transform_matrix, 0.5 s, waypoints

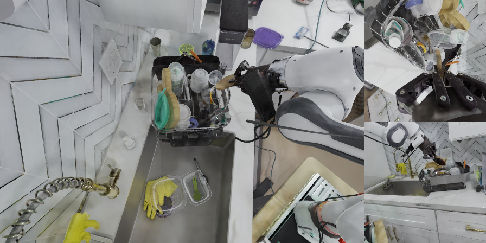R 576 16 258, 66 5 -75, 74 8 67, 10. Camera 379 423 765, 35 -29 -89, -65 -76 0
matrix: -0.088 0.742 0.665 0.576 0.996 0.077 0.046 0.016 -0.017 0.666 -0.746 0.258; gripper: 0.010

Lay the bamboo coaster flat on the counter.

matrix: -0.082 0.725 0.684 0.579 0.997 0.069 0.046 0.015 -0.014 0.686 -0.728 0.275; gripper: 0.000
